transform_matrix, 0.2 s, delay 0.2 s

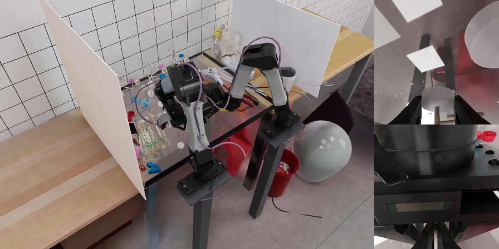R 277 109 53, 39 82 -43, 89 -45 -6, 3. L 280 119 18, -16 -30 -94, 91 -42 -1, 29. Camera -520 706 1072, 55 -42 -73, -61 -79 0
right matrix: 0.240 0.890 0.387 0.277 0.356 -0.452 0.818 0.109 0.903 -0.058 -0.426 0.053; gripper: 0.003
left matrix: 0.393 0.906 -0.156 0.280 0.854 -0.423 -0.305 0.119 -0.342 -0.014 -0.940 0.018; gripper: 0.029

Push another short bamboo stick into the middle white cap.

right matrix: 0.246 0.891 0.383 0.277 0.359 -0.451 0.817 0.109 0.901 -0.063 -0.430 0.046; gripper: 0.000
left matrix: 0.393 0.906 -0.156 0.280 0.853 -0.423 -0.305 0.118 -0.342 -0.013 -0.939 0.018; gripper: 0.024
